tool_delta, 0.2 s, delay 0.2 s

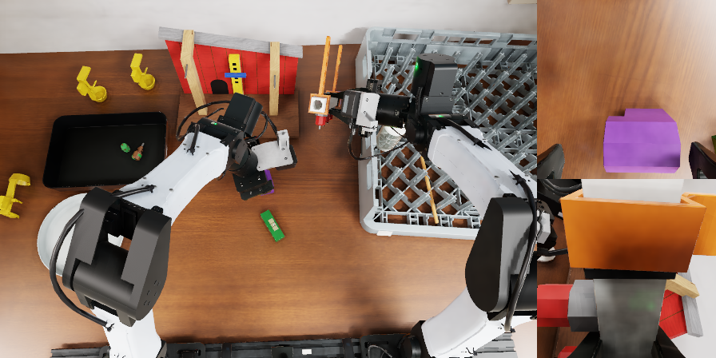R 114 591 389, -91 26 33, 10 -62 78, 24. L -15 740 298, 34 94 11, 27 1 -96, 75. Camera 792, 0 93 36, 100 0 0

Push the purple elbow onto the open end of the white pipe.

R500500500500500500488 L497506517499499501501
